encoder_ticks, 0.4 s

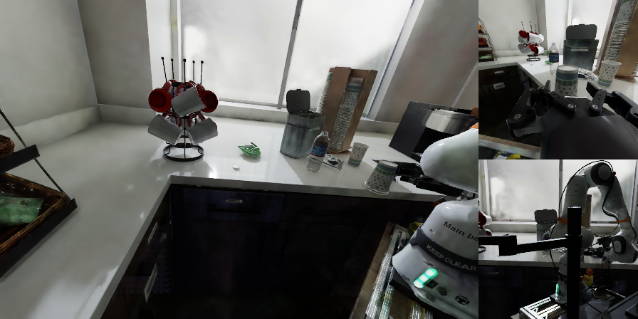R joints -83 10 -27 -155 62 83 13, 274 148 96, -15 99 -9, 99 14 -3, 88. Camera -655 160 392, 68 60 -42, 70 -71 11
1098,2164,1741,283,2754,2997,2195,88

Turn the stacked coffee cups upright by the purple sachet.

1147,2145,1786,235,2850,3052,2185,88
